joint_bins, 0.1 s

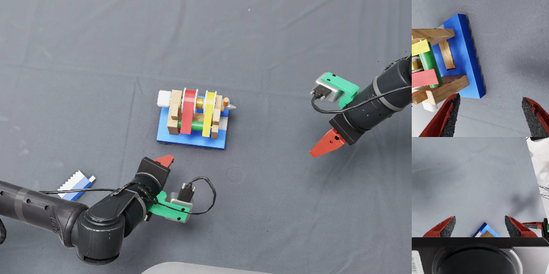R joints 32 142 -81 22 -75 9, 391 -154 157, -33 42 -85, -64 56 53, 80. L joints -2 139 -33 74 90 13, 323 134 84, 52 -25 -82, -77 30 -57, 55. Camera 206 41 921, 22 2 -97, 9 -100 0

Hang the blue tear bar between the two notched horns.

129 125 134 124 127 140 209 127 126 128 125 127 137 143
